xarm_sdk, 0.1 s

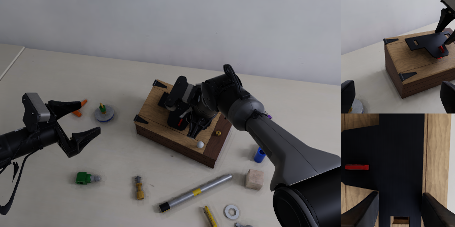R 440 -54 130, 41 17 -90, 89 -27 36, 44. L 335 216 175, 74 -62 -25, -64 -77 0, 93. Camera 9 -63 697, 59 12 -80, 20 -98 0
right.set_servo_cartesian([440.5, -54.3, 130.1, 158.4, -15.1, 78.8])
right.set_gripper_position(373)
left.set_servo_cartesian([334.6, 216.4, 175.0, -179.0, -75.6, -41.1])
left.set_gripper_position(795)

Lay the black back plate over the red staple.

right.set_servo_cartesian([443.2, -54.1, 123.9, 158.7, -15.2, 78.4])
right.set_gripper_position(0)
left.set_servo_cartesian([334.5, 216.2, 175.0, -179.1, -75.7, -41.0])
left.set_gripper_position(793)
